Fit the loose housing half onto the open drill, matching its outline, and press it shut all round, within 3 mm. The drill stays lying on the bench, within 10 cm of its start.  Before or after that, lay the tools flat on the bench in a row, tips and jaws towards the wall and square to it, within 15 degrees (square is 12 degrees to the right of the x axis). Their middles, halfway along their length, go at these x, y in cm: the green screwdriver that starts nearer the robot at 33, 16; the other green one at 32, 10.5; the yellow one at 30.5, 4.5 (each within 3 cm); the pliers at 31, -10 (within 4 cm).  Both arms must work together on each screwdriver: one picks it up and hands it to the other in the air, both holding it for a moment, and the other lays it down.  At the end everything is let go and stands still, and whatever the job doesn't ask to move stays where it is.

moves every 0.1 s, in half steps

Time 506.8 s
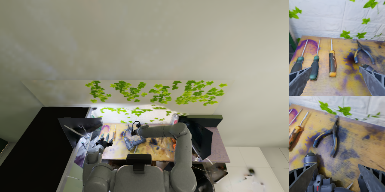C548 R469796391462584538589523538071e554699341 L408788372511560579599490494078e412745244

R517480488500500500511
R505490497
hold
hold
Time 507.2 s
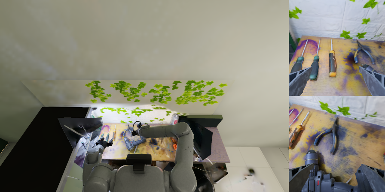C548 R470794389462584538589523539077e556698341 L408788372511560579599490494078e412745244

hold
hold
hold
hold
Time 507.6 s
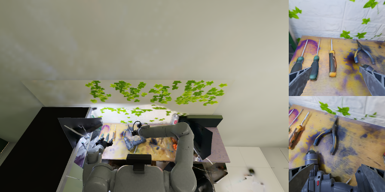C548 R470794389462584538589523539077e556698341 L408788372511560579599490494078e412745244

hold
hold
hold
hold
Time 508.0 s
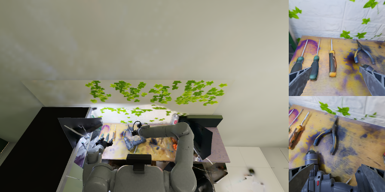C548 R470794389462584538589523539077e556698341 L408788372511560579599490494078e412745244

hold
hold
hold
hold
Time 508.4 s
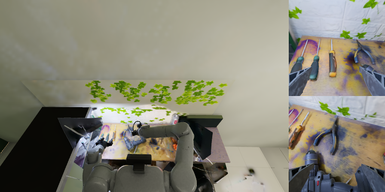C548 R470794389462584538589523539077e556698341 L408788372511560579599490494078e412745244

done
